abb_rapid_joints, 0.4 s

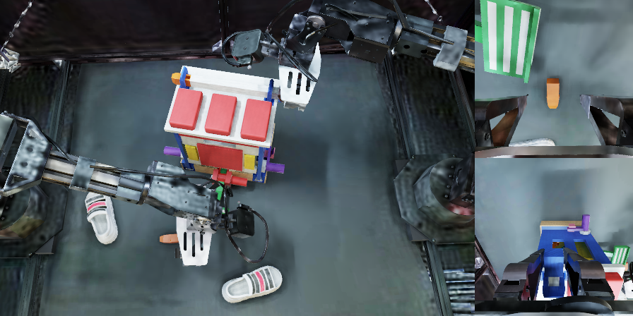R joints -24 0 1 1 83 -12, 147 -122 236, 2 9 -100, -98 21 0, 23. L joints -8 24 5 -4 76 -10, -68 102 52, -1 28 -96, -100 -2 1, 59. Camera -231 -17 837, 39 0 -92, -3 -100 -1
T_ROB_R: MoveAbsJ [-24.5,-0.1,0.7,1.2,83.2,-11.6], vmax, fine, tool0;
T_ROB_R: g_MoveTo 23.3;
T_ROB_L: MoveAbsJ [-8.0,24.2,4.9,-3.5,76.2,-9.6], vmax, fine, tool0;
T_ROB_L: g_MoveTo 58.5;

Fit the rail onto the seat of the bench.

T_ROB_R: MoveAbsJ [-23.6,1.9,-3.0,1.2,84.0,-11.2], vmax, fine, tool0;
T_ROB_R: g_MoveTo 0.0;
T_ROB_L: MoveAbsJ [-7.3,24.7,5.3,-2.7,76.0,-10.3], vmax, fine, tool0;
T_ROB_L: g_MoveTo 59.2;
